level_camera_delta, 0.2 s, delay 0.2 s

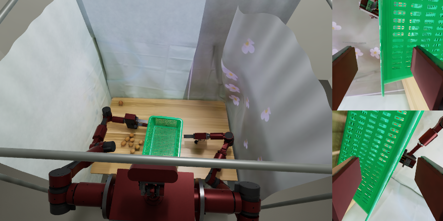R 164 1282 541, -95 29 11, -31 -88 -35, 51. L -128 1290 645, 99 0 -14, 0 100 0, 50. Camera 1393, 1 86 51, 100 -2 0

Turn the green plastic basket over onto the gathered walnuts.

R504507549473507522499 L498501500501500500501
